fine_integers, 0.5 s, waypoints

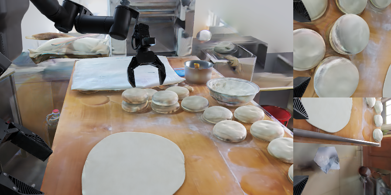R 246 -471 163, 71 10 -70, 14 -99 0, 108. L 433 234 39, 10 -46 -88, -98 -21 0, 108. Camera 389 -865 487, 3 92 -40, 100 -3 0
24594,-47093,16252,-28332,-2018,-12014,10800,43304,23391,3889,21715,-17464,5370,10800

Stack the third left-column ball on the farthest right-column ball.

24590,-47093,16238,-28343,-2019,-12028,10768,43362,23068,-10,20907,-18285,5282,10762
